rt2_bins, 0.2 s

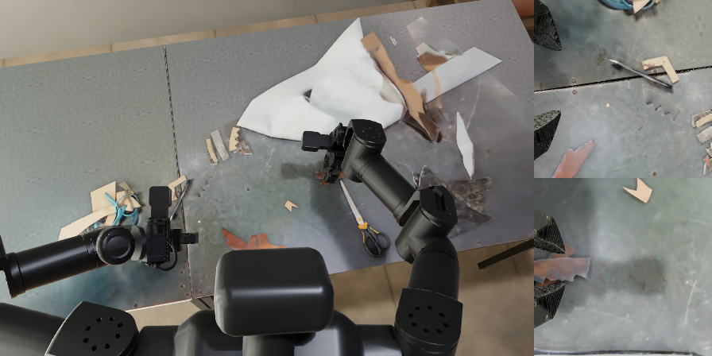R 535 -189 32, 2 17 -99, 100 -8 0, 35. L 314 245 110, 30 0 -95, 0 -100 0, 70. Camera 1 2 1297, 38 -1 -93, -1 -100 0

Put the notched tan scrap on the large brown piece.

0 115 140 138 128 128 105 138 128 128 128 128 128 128 66
